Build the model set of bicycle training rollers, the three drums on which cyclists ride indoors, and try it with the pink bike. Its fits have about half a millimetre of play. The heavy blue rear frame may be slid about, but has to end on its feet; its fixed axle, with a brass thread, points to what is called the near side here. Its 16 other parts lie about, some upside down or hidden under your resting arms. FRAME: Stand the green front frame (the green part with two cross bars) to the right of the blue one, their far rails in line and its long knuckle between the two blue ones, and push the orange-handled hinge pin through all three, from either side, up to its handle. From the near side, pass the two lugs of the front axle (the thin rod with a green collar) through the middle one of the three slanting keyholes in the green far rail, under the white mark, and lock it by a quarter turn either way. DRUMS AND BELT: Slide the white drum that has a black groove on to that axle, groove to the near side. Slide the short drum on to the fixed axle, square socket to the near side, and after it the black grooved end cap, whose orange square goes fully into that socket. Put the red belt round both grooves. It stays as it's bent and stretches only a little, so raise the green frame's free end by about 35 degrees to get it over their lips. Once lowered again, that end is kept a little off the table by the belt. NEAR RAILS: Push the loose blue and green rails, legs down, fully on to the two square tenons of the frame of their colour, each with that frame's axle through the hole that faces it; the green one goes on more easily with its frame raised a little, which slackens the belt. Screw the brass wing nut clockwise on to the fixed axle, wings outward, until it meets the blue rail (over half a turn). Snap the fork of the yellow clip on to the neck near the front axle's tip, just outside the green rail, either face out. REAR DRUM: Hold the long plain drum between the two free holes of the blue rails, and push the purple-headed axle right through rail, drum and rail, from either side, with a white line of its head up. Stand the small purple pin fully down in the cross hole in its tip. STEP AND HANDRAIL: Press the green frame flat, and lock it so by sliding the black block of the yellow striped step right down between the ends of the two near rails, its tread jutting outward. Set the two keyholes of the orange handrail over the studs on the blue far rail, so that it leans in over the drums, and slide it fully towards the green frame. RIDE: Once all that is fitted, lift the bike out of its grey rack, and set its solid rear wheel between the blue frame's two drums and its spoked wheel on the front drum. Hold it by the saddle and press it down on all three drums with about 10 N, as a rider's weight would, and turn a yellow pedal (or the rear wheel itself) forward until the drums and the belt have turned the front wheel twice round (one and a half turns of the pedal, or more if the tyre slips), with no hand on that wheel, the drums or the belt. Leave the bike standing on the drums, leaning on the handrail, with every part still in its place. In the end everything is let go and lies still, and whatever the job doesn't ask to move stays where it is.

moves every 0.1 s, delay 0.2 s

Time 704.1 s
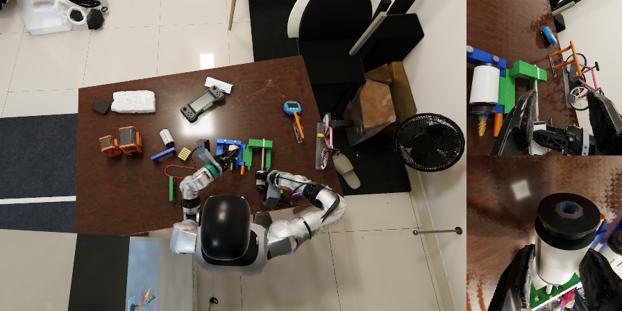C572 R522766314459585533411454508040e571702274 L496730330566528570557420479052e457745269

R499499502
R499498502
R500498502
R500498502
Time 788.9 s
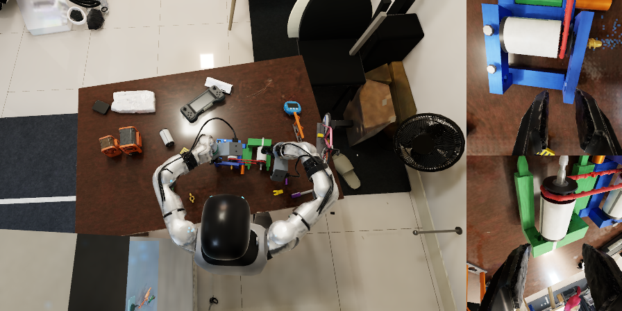C572 R529750335468590530408463510050e563695286 L481754330521598502493503400027e443698298

L502482493496500499500
L501494494496500499500
L501500495497500500500
L501500496
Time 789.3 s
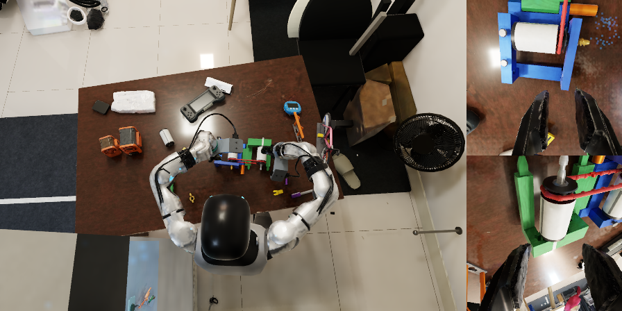C572 R529750335468590530408463510050e563695286 L481745329521598501493503400027e443693297

L500501496
L500501496
L500501496
L500501496
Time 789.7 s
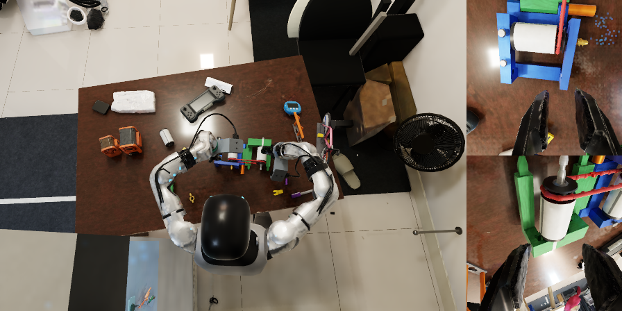C572 R529750335468590530408463510050e563695286 L481745329521598501493502400027e443693297

L500501496
L500501496
L500501496
L500501496
L500501496
L500501497
L501502496e499502500
L504505494497501498500e499504500
L510508492497503496500e499508501
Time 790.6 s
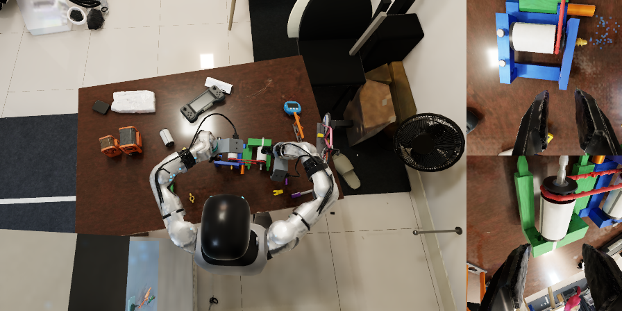C572 R529750335468590530408463510050e563695286 L481745329521598500492502400027e443693297

L516511489496505493500e500512501
L521513485496506491500e500516501
L525514482496507489500e499519500
L531514479495508487500e500523500
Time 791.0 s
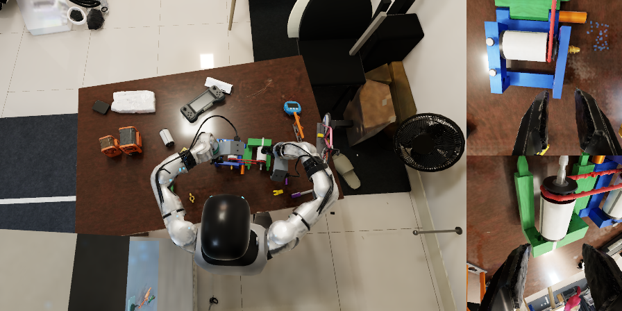C572 R529750335468590530408463510050e563695286 L484748326525597496490498401027e443696297

L535513476495508484500e500526499
L537510475495507481500e499529496
L538506473495506479500e498531494
L540501472495504476500e499533491
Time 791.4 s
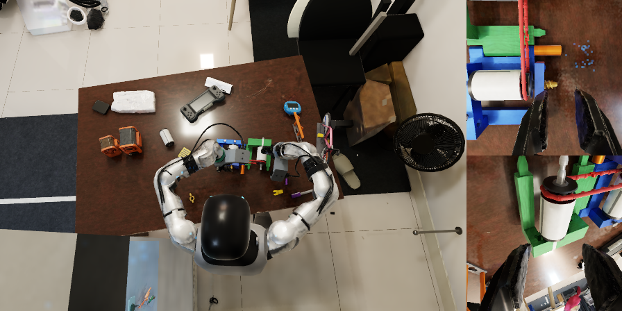C572 R529750335468590530408463510050e563695286 L495755317542590485481493402027e443707297

L540496474496502474500e499535488
L539491476496499473500e499536484
L537484480497496471500e499537481
L532479485497493470500e499536476
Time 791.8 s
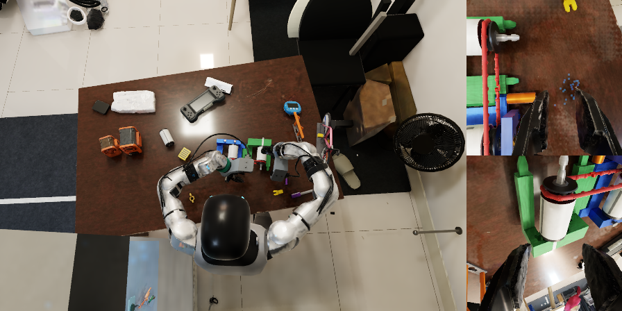C572 R529750335468590530408463510050e563695286 L506757308562575478477491403027e442717293

L525475491497489470500e499536472
L518472497497485470500e499534468
L509470504498481471500e499531464
L499470511498477473500e500528460
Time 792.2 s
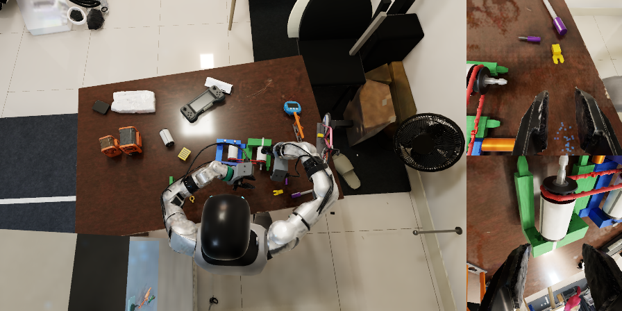C572 R529750335468590530408463510050e563695286 L516753303586549483486490402027e441731284

L489473516498474476500e501525457
L478477520498471478500e501521454
L466483522498468482500e501516451
L456489521498466485500e502512450
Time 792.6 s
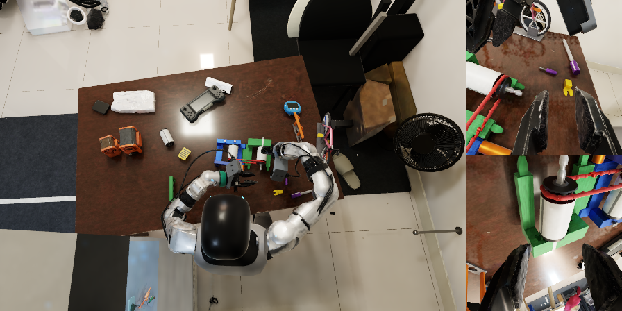C572 R529750335468590530408463510050e563695286 L515746308597521510514484402027e441741269

L448494518498465489500e504507449
L441499514498465493500e505502449
L435503508498465496500e505497451
L431506500497466500500e506493451
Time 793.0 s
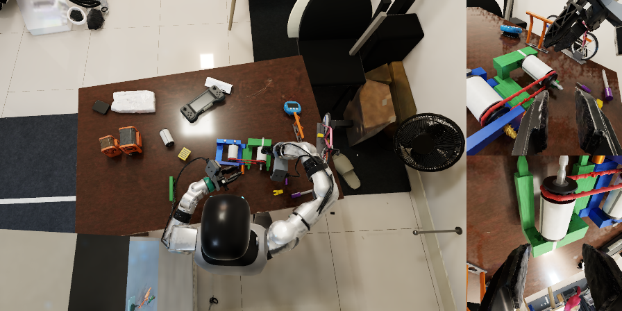C572 R529750335468590530408463510050e563695286 L495746317582508556556473422027e442744249

L430506493497467503500e507489453
L431506486497469506500e508486456
L434505481497471508500e508483459
L438503476497474510500e508481463
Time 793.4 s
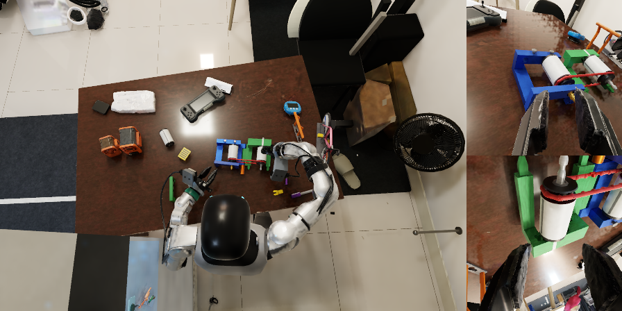C572 R529750335468590530408463510050e563695286 L468751317550515585585472455027e444742233

L443500473496476511500e508480467
L449497472496479511500e508480470
L456495472496482511500e508480474
L464494473497486511500e507481478
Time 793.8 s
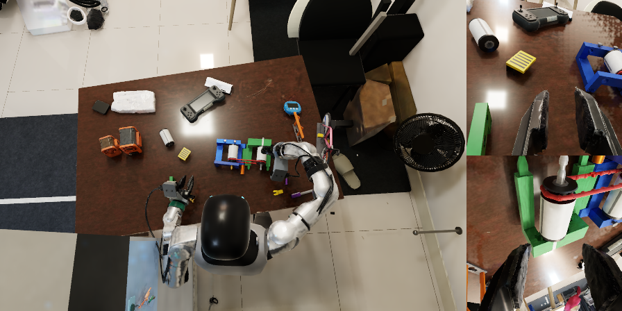C572 R529750335468590530408463510050e563695286 L446753309518525595598483486027e446736221

L471493475497489510500e507482481
L478493479497491508500e506485485
L485494484497494506500e504488488
L493496489498497504500e503491492
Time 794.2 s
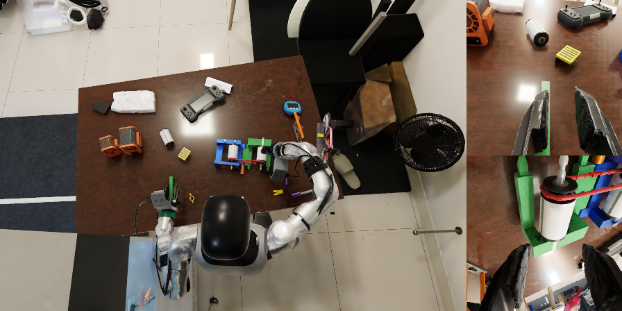C572 R529750335468590530408463510050e563695286 L432752301498530595600495504027e448731215

L500498493e502493494
L504499495
L505499495
L505500496
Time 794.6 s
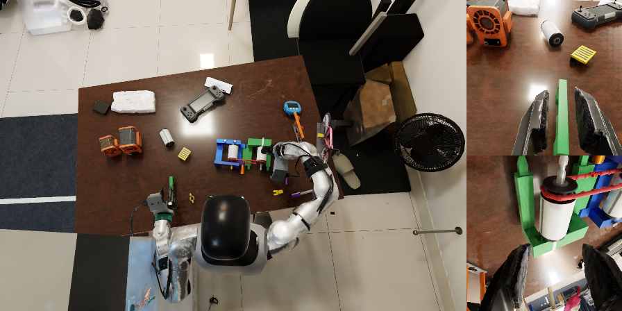C572 R529750335468590530408463510050e563695286 L429751299493530595600498508027e449729214

L505500496
L505500496
L505500496
L506500496
L505500496
L506500496
L506501496
L505501496
L506501495
L505501495
L505505496
L505508496
L506510496
L507510495
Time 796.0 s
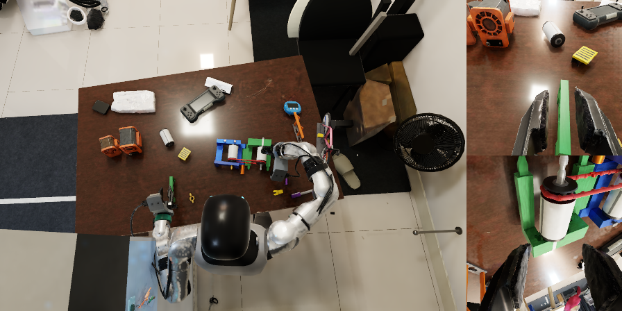C572 R529750335468590530408463510050e563695286 L429751299492530595600499508027e449729214

L507510496
L507510496
L506508496
L506505496
